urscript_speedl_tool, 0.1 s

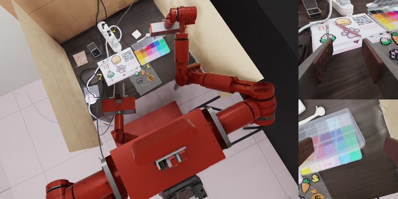R 78 1021 524, -5 97 22, 99 1 16, 94. L -160 1075 261, -8 43 90, 100 -1 10, 38. Camera 1142, 0 99 17, 100 0 0

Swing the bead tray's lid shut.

speedl(in_tool([0.000, 0.000, 0.000, 0.00, 0.00, 0.00]), a=5) # right
rq_move(0) # right
speedl(in_tool([0.000, 0.000, 0.000, 0.00, 0.00, 0.00]), a=5) # left
rq_move(152) # left
